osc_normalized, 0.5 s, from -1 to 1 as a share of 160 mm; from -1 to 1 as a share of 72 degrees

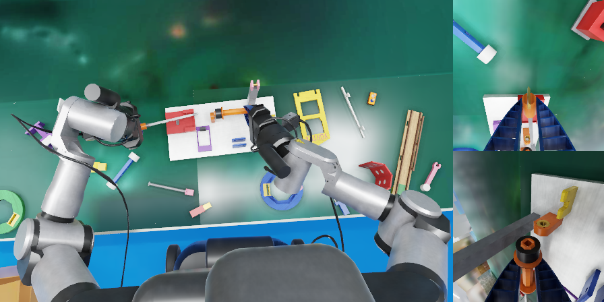R 452 -51 76, 67 30 -68, -71 -4 -71, 17. L 417 254 98, 15 -12 -98, 97 20 13, 18. Camera 184 21 1071, 15 -1 -99, -6 -100 0

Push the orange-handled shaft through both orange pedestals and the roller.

[0.002, 0.002, 0.002, 0.000, 0.002, -0.001, 1.00, 0.095, -0.100, -0.036, -0.089, 0.075, -0.122, 1.00]
